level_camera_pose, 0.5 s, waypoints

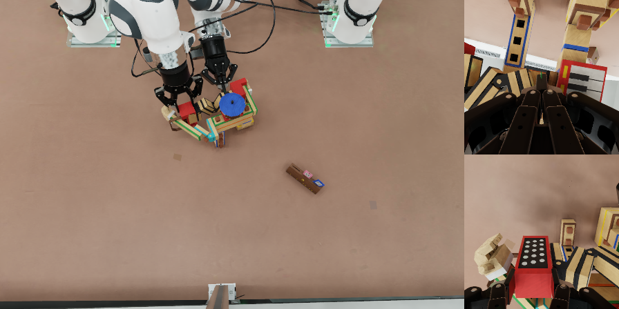R -129 842 438, 9 97 -24, 93 1 38, 45. L -12 900 519, 23 44 -87, 92 19 34, 1. Camera 1050, 1 95 32, 100 -2 0
R468711359509597476593501538045 L497725380523544413592519534001

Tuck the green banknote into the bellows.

R469712360506596474593504536004 L497726379530533411592514536000
